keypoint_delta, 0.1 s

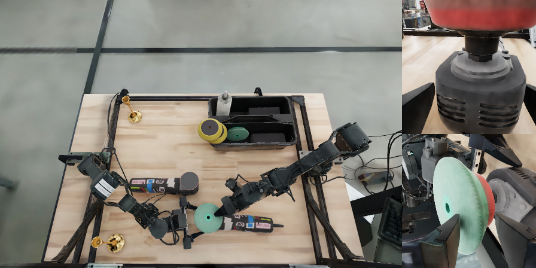R 60 909 112, -79 49 -36, 43 87 22, 31. L 5 991 96, 99 11 13, 13 0 -99, 76. Camera 1040, -1 91 42, 100 1 0

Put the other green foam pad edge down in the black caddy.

R500500500513527508486473494 L500500500498500515503500482
